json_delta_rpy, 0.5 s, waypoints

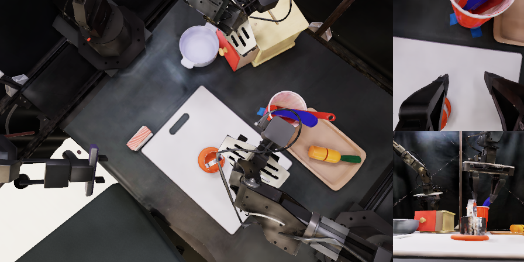R 9 -65 116, 49 8 -87, 17 -99 1, 47. L 228 152 85, 44 -16 -88, 35 94 1, 36. Camera -106 10 705, 8 10 -99, 66 -75 -2

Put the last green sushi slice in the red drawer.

{"right": {"position": {"x": 0.0, "y": 0.0, "z": 0.1}, "rotation": {"roll": -0.1, "pitch": -0.1, "yaw": 0.0}}, "left": {"position": {"x": 0.7, "y": 6.2, "z": -6.1}, "rotation": {"roll": 0.6, "pitch": 0.4, "yaw": 0.9}, "grip": 0.00}}
